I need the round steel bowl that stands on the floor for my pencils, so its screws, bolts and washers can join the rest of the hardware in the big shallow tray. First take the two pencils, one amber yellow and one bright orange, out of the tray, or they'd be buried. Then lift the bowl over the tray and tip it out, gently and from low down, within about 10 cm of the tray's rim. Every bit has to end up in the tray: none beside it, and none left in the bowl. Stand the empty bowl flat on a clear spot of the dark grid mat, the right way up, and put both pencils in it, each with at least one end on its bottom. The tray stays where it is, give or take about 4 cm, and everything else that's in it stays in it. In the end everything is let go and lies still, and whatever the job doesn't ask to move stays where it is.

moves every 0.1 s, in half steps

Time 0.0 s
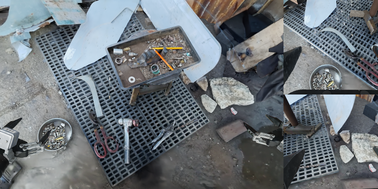C569 R630671293475561575595500532102e638623145 L438673282526559577594501467101e455626145

R481502519502498502460
R460504536504494504460
R447496549508486506460
R447492553511480511460e559520552
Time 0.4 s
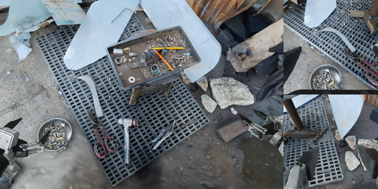C569 R622671300467557576592502538054e643628151 L438673282526559577594501467101e455626145

R446488555513476511460e568514558
R453492553514472507473
R451486553516470505489
R455484553514472501500
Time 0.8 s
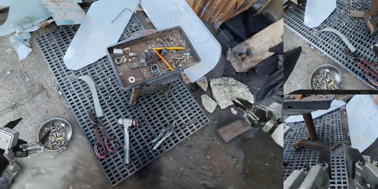C569 R612668309452548573584502554021e654631162 L438673282526559577594501467101e455626145

R455482553512472497500
R454478555510472493500
R454478555509472491500
R453476553509472487500
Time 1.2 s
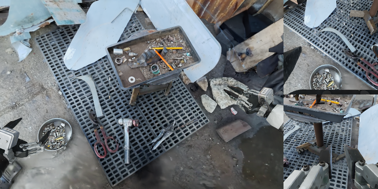C569 R601664321438546564569493572021e666633183 L438673282526559577594501467101e455626145

R453476553507472482500
R453476553503470480500
R453476553501470478500
R454478555500472476500
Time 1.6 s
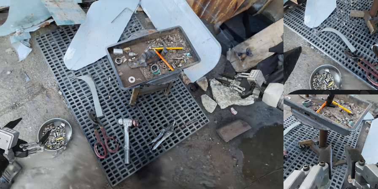C569 R592661329434553553553484583021e675631204 L438673282526559577594501467101e455626145

R453478551498472474500
R455478551498472472500e505474643
R457478549496472472500e491474644
R459480548492474471500
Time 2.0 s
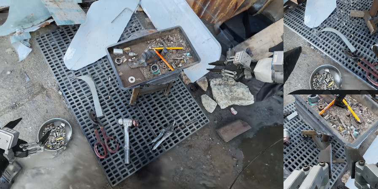C569 R581659339438570534528479594021e675626235 L438673282526559577594501467101e455626145

R457480545492476471500
R457480543490476471500
R459482540488476473500
R463484540488478473500
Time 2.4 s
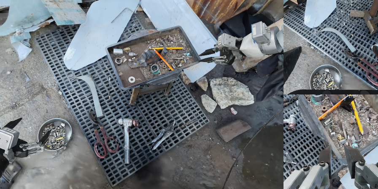C569 R572657345449584517507484599021e665620262 L438673282526559577594501467101e455626145

R461486542486478471500e440418621
R457488543484478471500e428406618
R455490549489484477500
R451494551493492484500
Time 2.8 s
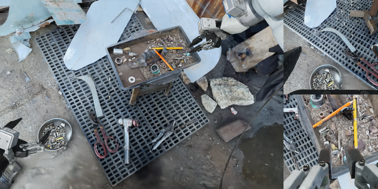C569 R562656353463593502491494599021e651606282 L438673282526559577594501467101e455626145

R447500547495498492500
R449500543e449458541
R472500528e476456525
R486506527
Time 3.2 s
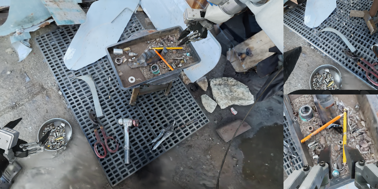C569 R553657360465594500491496599021e641600290 L438673282526559577594501467101e455626145

R480510525
R475510518
R481508517e485470513
R487506515e491462511
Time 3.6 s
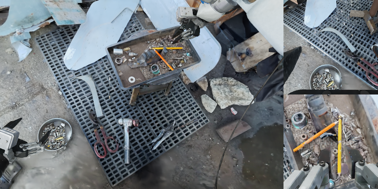C569 R548659363464593500491496600021e636598293 L438673282526559577594501467101e455626145

R499508514
R499508508
R496508506
R496510504e498478504
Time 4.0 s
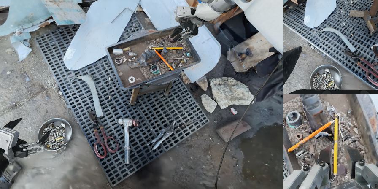C569 R547661364465593500491496599021e635596294 L438673282526559577594501467101e455626145

R496514502e500474504
R506510506
R504502506
R500496504
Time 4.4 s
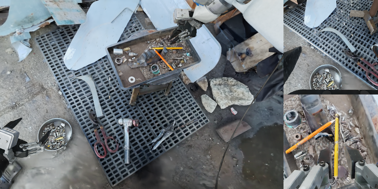C569 R547663364465594500491496600021e635593294 L438673282526559577594501467101e455626145

R498496502
R498496502
hold
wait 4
R502518500500506494500
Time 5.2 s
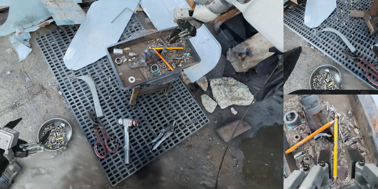C569 R547663365466594501492496600021e635593294 L438673282526559577594501467101e455626145

R504536498501512488500
R500528494501506492500
R497530490498502496500
R500534494e500496500
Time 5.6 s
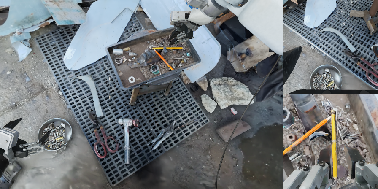C569 R547667365470595503496495600021e634593295 L438673282526559577594501467101e455626145

R501538492498502498500e500494502
R508526499
R504516500
R502516498
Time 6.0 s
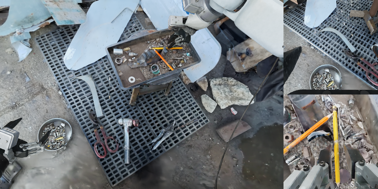C569 R547671365471596504497495600021e633593295 L438673282526559577594501467101e455626145

R502518496
R500522494e498496502
R500524494e498494502
R504516498
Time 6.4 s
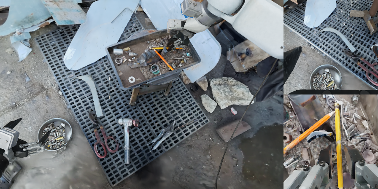C569 R547675365471596503497496600021e633593295 L438673282526559577594501467101e455626145

R502504500
hold
hold
hold
R500502500500500500479
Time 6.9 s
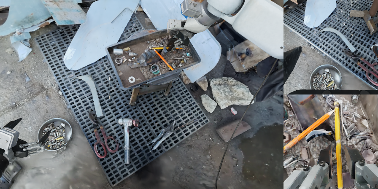C569 R547675365471596503497496600016e633593295 L438673282526559577594501467101e455626145

R500502500500500500479
R500500500500500500489
R500500500500500500494
R500500500500500500494
R500500500500500500494
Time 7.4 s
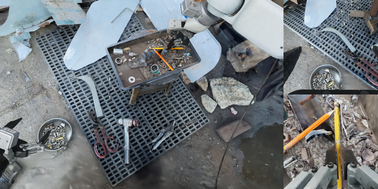C569 R547675365471596503497496600006e633592295 L438673282526559577594501467101e455626145

R500478500
R500456500
R500434502
R500428502
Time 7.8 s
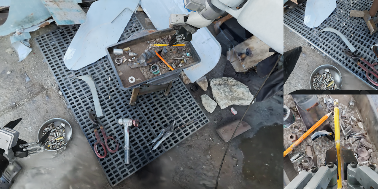C569 R547667364472596503497496600006e634589295 L438673282526559577594501467101e455626145

R500454502
R500482502e502482500
Re500490500
hold
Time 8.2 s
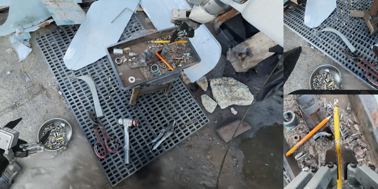C569 R547663365471596503497496600006e635585295 L438673282526559577594501467101e455626145

hold
hold
R513486485
R524472469
R535474456502498504494
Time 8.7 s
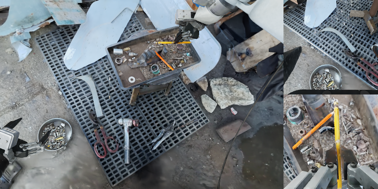C569 R551660361471596504497495600006e640584292 L438673282526559577594501467101e455626145

R536482444501494508494
R542494440501494508494e579490455
R540500436503494510494e575492451
R544502439503496508494
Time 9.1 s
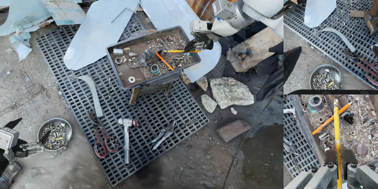C569 R559658351465594505495493600006e654583285 L438673282526559577594501467101e455626145

R544504439501496508494
R538512436501496510494
R538522434499500510494
R536532436498502508494
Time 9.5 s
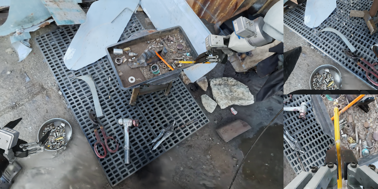C569 R569659339459591507495490599006e669585271 L438673282526559577594501467101e455626145

R534538440499502508494
R532550444498502506494
R529558448498504506494e533512452
R523566455498506506494
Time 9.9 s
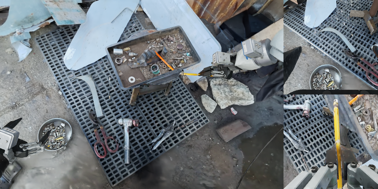C569 R575668331455589510498488599006e676588260 L438673282526559577594501467101e455626145

R523574457496508504494
R514576463496510504494
R512578469494512504494
R510580473494512502494
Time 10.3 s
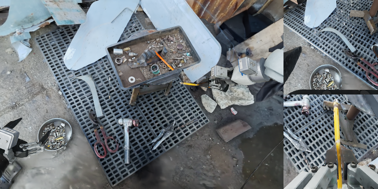C569 R579681326453587513506489599006e679592255 L438673282526559577594501467101e455626145

R511580477496514500494
R511580477496516500494
R511582477494516500494
R513582479494518500494
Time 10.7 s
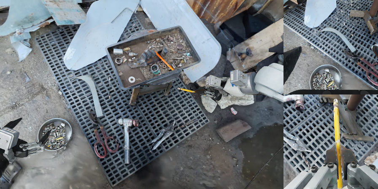C569 R581695325455587517518490598006e679597253 L438673282526559577594501467101e455626145

R515582485494520500494
R517584487494520498494
R517584491494522496494
R518582493494524496494
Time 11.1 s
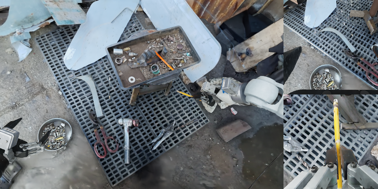C569 R584710325459588523533491594006e678603254 L438673282526559577594501467101e455626145

R520580495494524496494
R522580499494526494494
R522578503494528494494
R518578503494524494494
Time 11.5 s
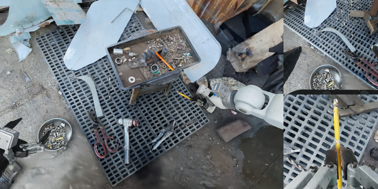C569 R588724327467590528550492586006e675610255 L438673282526559577594501467101e455626145

R520580503496520494494
R516580501496514496494
R516582497496510498494
R512552497498506498494
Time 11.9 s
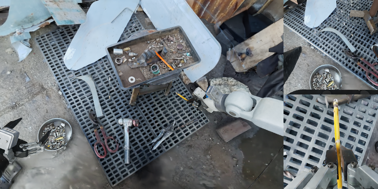C569 R590738329471591530557491582006e670617257 L438673282526559577594501467101e455626145

R510548493
R506550494
R507554490
R509538491
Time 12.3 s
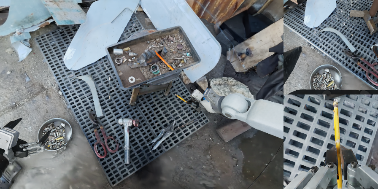C569 R591745330472591530558491581006e667621258 L438673282526559577594501467101e455626145

R505532490
R505532490
R503532488
R505528488
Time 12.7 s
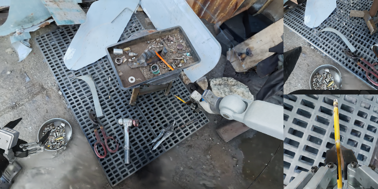C569 R592750330472591530558491581006e666623259 L438673282526559577594501467101e455626145

R503524490
R503522488
R501522488e492502507
R501522488e491502509
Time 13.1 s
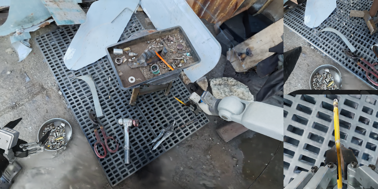C569 R592753329472591529558492581006e664624260 L438673282526559577594501467101e455626145

R504516496
R504506504
hold
hold
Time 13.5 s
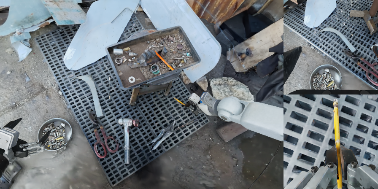C569 R592755329472591529558491581006e664624261 L438673282526559577594501467101e455626145

hold
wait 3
R500498500500500500514 L500500500500500500460
R500496500500500500514 L500500500500500500460
R498470500500500500512 L500500500500500500460
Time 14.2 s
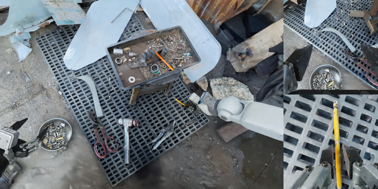C569 R592754329472592529558491581018e664624260 L438673282526559577594501467067e455626145

R498446500 L500500500500500500460
R488430503 L500500500500500500465
R478424505 L500500500500500500478
R466428504 L500500500500500500491
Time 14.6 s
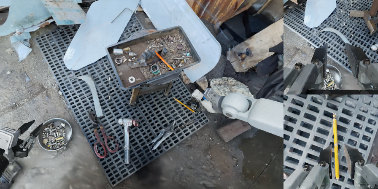C569 R590741329473592529558491581020e668618259 L438673282526559577594501467027e455626145

R460430505
R456432497
R460432494
R463432488496500498500 Le494490498
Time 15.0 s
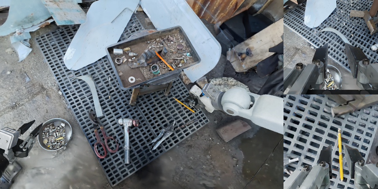C569 R583729328474592528558492581020e669614261 L438673283526558577594501467026e455625145

R465430488492500496500e496468526 Le494490498
R463428490494502496500e489440549
R467430488494502494500
R471432482493500492500
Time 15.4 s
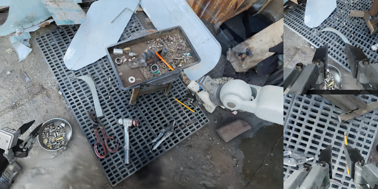C569 R578717326477594524560495579020e668605267 L438673282526559577594501467026e455625145

R471430486495500492500e470406560
R473430486496502494500 L492526507
R475430486496504494500 L483550513498502500500
R473432486496504496500e472426530 L477566515494502498500
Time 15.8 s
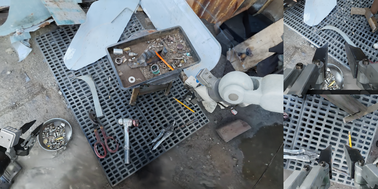C569 R571702322482597519564496577020e662588278 L436679284527559576594501466026e452626148

R471430490498502496500 L475568516492504498500
R472432496500504498500 L475570518492504496500
R470432498500506500500 L475568518492504496500
R468432504500508500500e475442514 L473570516490506497500
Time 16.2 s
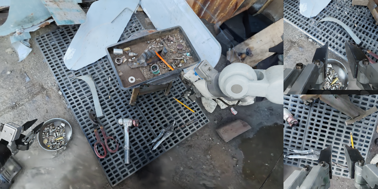C569 R566689321485597519568497573020e657577281 L431693288531563571593497462026e444628156

R465430512502506500500e471436514 L473568516490506497500
R469434520504506502500 L471568516492504496500
R470436526504508502500 L471570516492504496500
R468440534504510504500e469442508 L471570516490504497500
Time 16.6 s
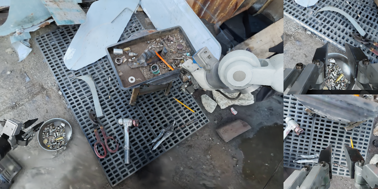C569 R561678324485597520572497570020e653568284 L427704290535565567591493459026e438630165

R465440542506510506500e463436508 L469568516490504497500
R475446551508510504500 L469566516492506498500
R475452553506510504500 L467568516492506498500
R472456556504508502500e461456508 L467568516490504497500
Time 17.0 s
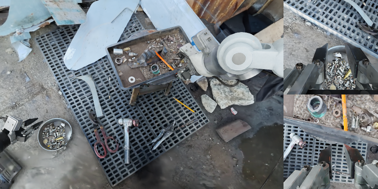C569 R553666333483595524577498564020e646558285 L421719294540569560588488455026e432633179

R472456558e453448507 L469568514490504497500
R486472539 L479540509
R490482535 L484536507496500498500
R484488533e462466504 L488540507
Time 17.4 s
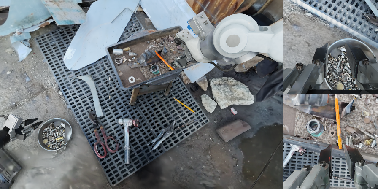C569 R549661341483595525578497563020e639551287 L417729296542571557587486453026e431636190

R480486537e454458503 L487542509496500498500
R494488528 L492528503
R499500516 L494520506
R498508506e472472496 L496522502
